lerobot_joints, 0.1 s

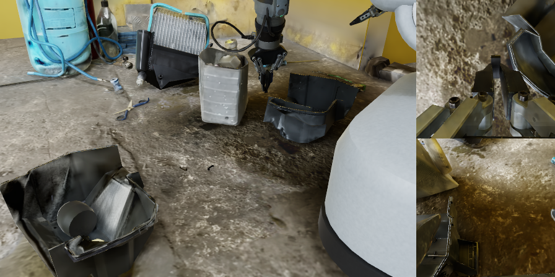R joints -129 58 68 112 39 -7 -25, 260 -460 287, 79 13 -61, 15 -99 -2, 101. L joints 8 -66 69 -100 -113 35 -55, 325 -68 172, 13 -22 -97, -62 -78 10, 7. Camera -142 735 527, 55 -68 -48, -77 -64 0
{"right_j1.pos": -129.5, "right_j2.pos": 57.7, "right_j3.pos": 68.0, "right_j4.pos": 111.6, "right_j5.pos": 38.6, "right_j6.pos": -6.7, "right_j7.pos": -25.3, "right_grip.pos": 100, "left_j1.pos": 8.2, "left_j2.pos": -66.4, "left_j3.pos": 69.0, "left_j4.pos": -100.3, "left_j5.pos": -112.8, "left_j6.pos": 34.5, "left_j7.pos": -54.9, "left_grip.pos": 7}

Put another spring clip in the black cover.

{"right_j1.pos": -129.5, "right_j2.pos": 57.7, "right_j3.pos": 68.0, "right_j4.pos": 111.6, "right_j5.pos": 38.6, "right_j6.pos": -6.7, "right_j7.pos": -25.3, "right_grip.pos": 100, "left_j1.pos": 4.2, "left_j2.pos": -69.5, "left_j3.pos": 74.1, "left_j4.pos": -99.6, "left_j5.pos": -106.8, "left_j6.pos": 36.2, "left_j7.pos": -47.9, "left_grip.pos": 0}
